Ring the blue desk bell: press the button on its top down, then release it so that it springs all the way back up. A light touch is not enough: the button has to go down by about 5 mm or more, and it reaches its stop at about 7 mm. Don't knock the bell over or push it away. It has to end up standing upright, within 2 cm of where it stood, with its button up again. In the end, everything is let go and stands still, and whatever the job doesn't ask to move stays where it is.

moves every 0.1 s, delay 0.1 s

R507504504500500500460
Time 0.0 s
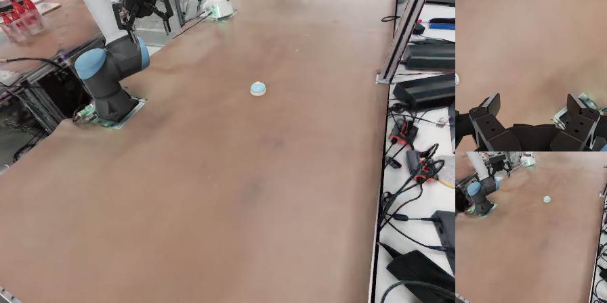C548 R436574427500600498408500462085

R514508509500500500460
R530517519500500500460
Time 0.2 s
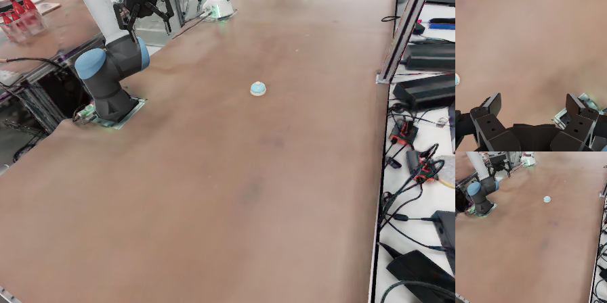C548 R437574428501600498408500462075

R540523526501500500460
R548529531501500501460
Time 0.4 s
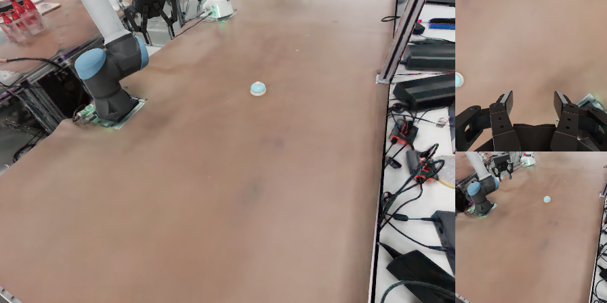C548 R443577431501600498408500462047

R549531532501500501460
R550532532501500501473
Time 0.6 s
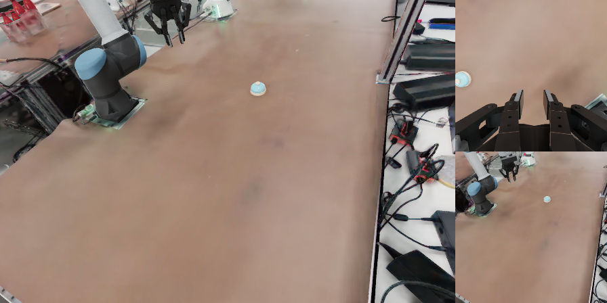C548 R452582437501600498408500462020

R550532532501500500488
R549532532
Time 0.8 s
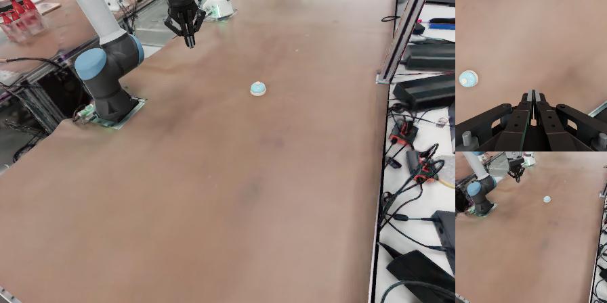C548 R461588442501600499407500462001

R549533532
R549533531
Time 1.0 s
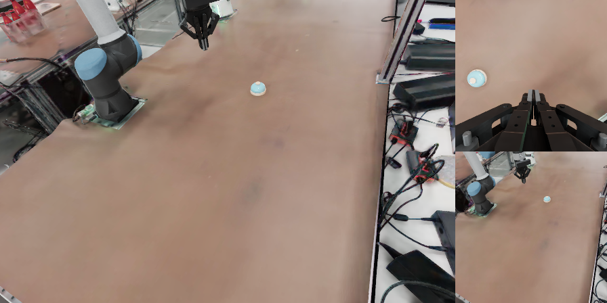C548 R471593448501600499407500462001

R549534531
R548535531
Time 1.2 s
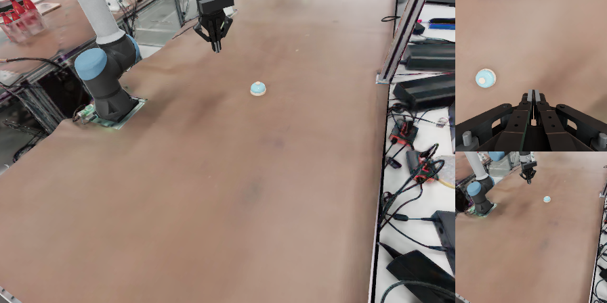C548 R480599453501600499407500462001

R547537531
R546539529
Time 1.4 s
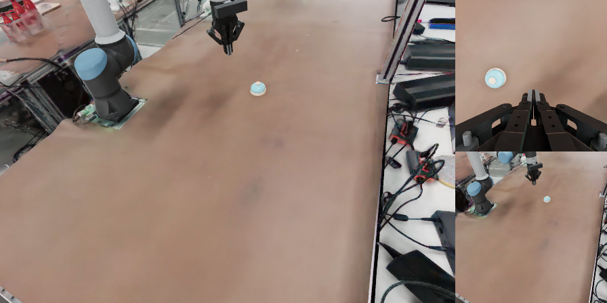C548 R489605459501600499407501462001

R545541528
R542545527
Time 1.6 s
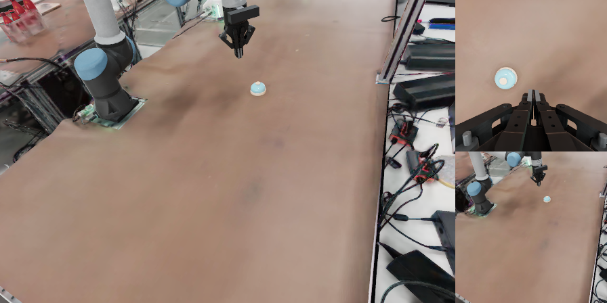C548 R497612464501600499407501462001

R539547526
R529547520
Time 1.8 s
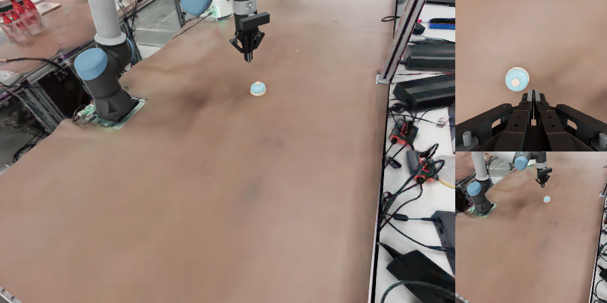C548 R505620469501600499407501462001

R522544514501500501499
R510533507
